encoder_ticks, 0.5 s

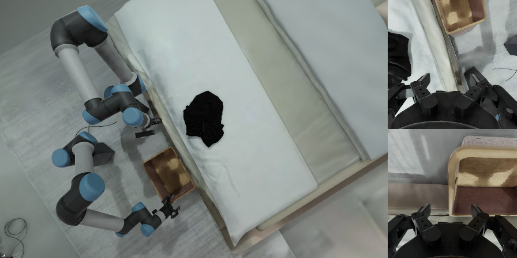R joints -190 -43 90 -145 -53 103, 746 -96 286, 22 57 -79, -94 35 -1, 85. L joints -203 -117 117 -90 -89 18, 330 259 597, 0 2 -100, -66 -75 -1, 85. Camera 598 327 1587, -6 6 -100, 79 61 -1
-111,1562,3068,393,1445,3221,85,-261,722,3378,1025,1034,2256,85

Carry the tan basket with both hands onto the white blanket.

-110,1568,3065,395,1449,3226,85,-262,727,3379,1017,1033,2263,85
